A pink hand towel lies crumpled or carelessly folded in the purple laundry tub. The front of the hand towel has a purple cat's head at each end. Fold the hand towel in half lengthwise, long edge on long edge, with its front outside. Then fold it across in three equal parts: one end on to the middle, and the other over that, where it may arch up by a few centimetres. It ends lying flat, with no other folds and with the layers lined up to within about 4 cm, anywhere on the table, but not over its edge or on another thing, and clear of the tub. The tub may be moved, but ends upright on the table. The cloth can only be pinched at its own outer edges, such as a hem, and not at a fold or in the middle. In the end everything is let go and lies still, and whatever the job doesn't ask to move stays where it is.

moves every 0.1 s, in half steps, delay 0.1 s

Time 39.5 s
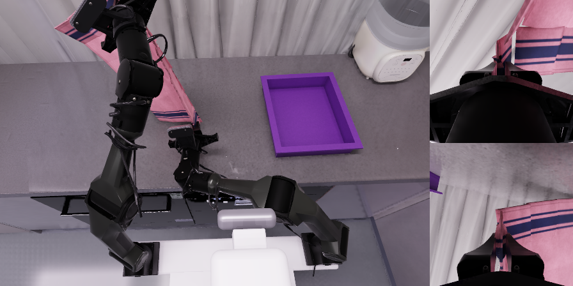C560 R479672369505526596403523498011 L449567381472492596424562483010

R515492493493498485490 L495500492500502496490
R536480482485494467490 L486500483497502492490
R552474473478492452490 L476500475496502491490
R566472466473488444490 L469500467495504489490
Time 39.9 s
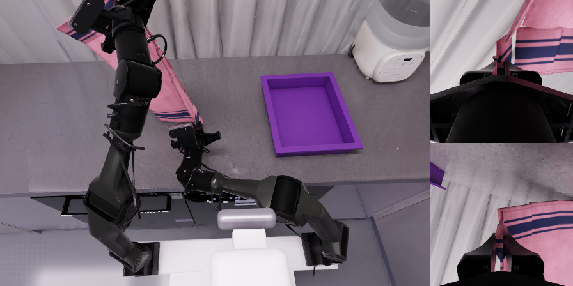C560 R484668367505530595407536494011 L449567379473494596426565484010

R571472463470484439490 L468502466495504489490
R573474462468480440490 L468502466494502487490
R574476464466478441490 L469504467494502487490
R570476464469474444490 L469508470494502487490
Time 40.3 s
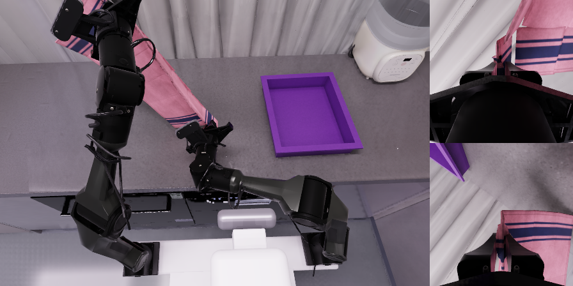C560 R496659361508541591424562478011 L444566372475498597431571484010

R566478466468470447490 L469510470495502489490
R559476469471466452490 L469512470494502487490
R554474472472464456490 L472516471494502487490
R547470477475462461490 L473520472493502485490
